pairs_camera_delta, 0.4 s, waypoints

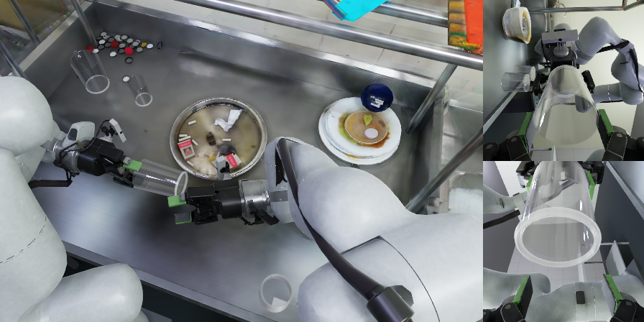R -164 116 813, -99 12 -8, 0 55 83, 88. L -243 36 860, 94 28 -18, 0 -54 -84, 77. Camera 974, 0 -54 -84

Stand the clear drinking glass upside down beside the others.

R: position x=+5 y=-31 z=+18 rotation rx=+0.0 ry=-0.1 rz=-0.2 | L: position x=+0 y=+0 z=+0 rotation rx=-0.2 ry=+0.0 rz=+0.1 grip=-41
